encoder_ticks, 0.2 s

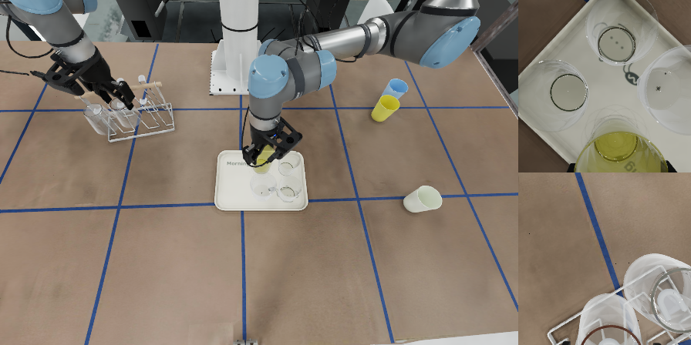R joints 35 -95 130 -87 113 84, 314 -378 160, 0 0 -100, -36 -93 0, 75. L joints -33 -139 -86 -86 -110 -107, 474 61 101, 2 2 -100, 67 -74 0, 75. Camera 807 4 704, -41 7 -91, 6 100 5
2446,964,3530,1061,3331,3004,75,1673,468,1070,1072,797,828,75

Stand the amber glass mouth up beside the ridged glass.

2442,964,3523,1070,3329,3006,74,1675,469,1077,1064,798,827,35
